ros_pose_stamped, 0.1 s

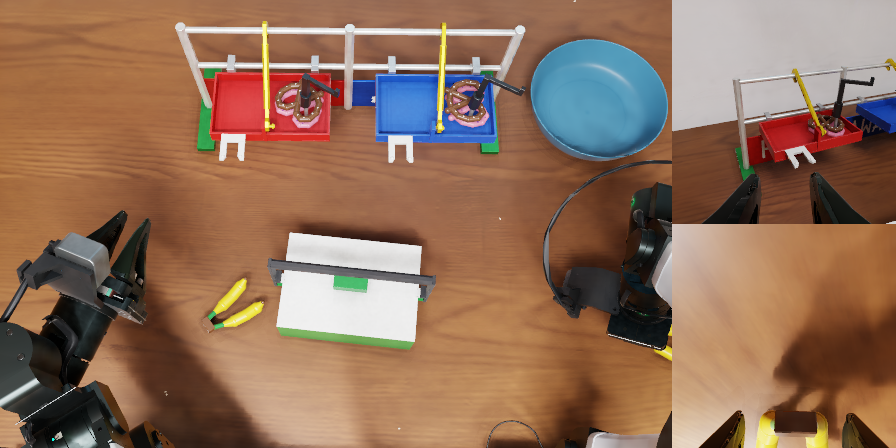R 197 -367 35, -13 -31 -94, 93 -37 0, 44. L 257 257 239, 93 -36 -3, -36 -93 0, 24. Camera 28 32 901, 33 1 -94, 1 -100 -1
right_pose: {position: {x: 0.1966, y: -0.3666, z: 0.0347}, orientation: {x: 0.816, y: 0.551, z: -0.144, w: 0.095}}
right_gripper: {position: 0.0442}
left_pose: {position: {x: 0.2574, y: 0.2569, z: 0.2390}, orientation: {x: 0.707, y: -0.129, z: 0.684, w: 0.127}}
left_gripper: {position: 0.0236}

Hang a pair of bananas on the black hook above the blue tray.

right_pose: {position: {x: 0.1956, y: -0.3694, z: 0.0301}, orientation: {x: 0.816, y: 0.550, z: -0.145, w: 0.097}}
right_gripper: {position: 0.0439}
left_pose: {position: {x: 0.2574, y: 0.2569, z: 0.2387}, orientation: {x: 0.707, y: -0.128, z: 0.683, w: 0.127}}
left_gripper: {position: 0.0243}
